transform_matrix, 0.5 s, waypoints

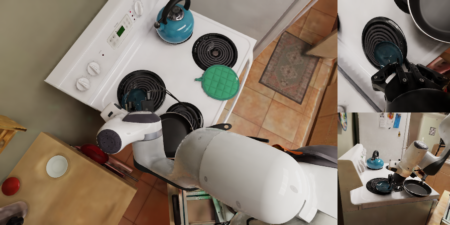R 396 443 31, 42 -2 -91, -91 5 -42, 24. Camera 225 300 749, 22 -2 -97, -6 -100 1
matrix: -0.051 -0.907 0.419 0.396 -0.999 0.049 -0.016 0.443 -0.006 -0.419 -0.908 0.031; gripper: 0.024

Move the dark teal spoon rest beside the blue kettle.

matrix: -0.045 -0.907 0.420 0.396 -0.999 0.043 -0.015 0.442 -0.004 -0.420 -0.908 0.033; gripper: 0.000
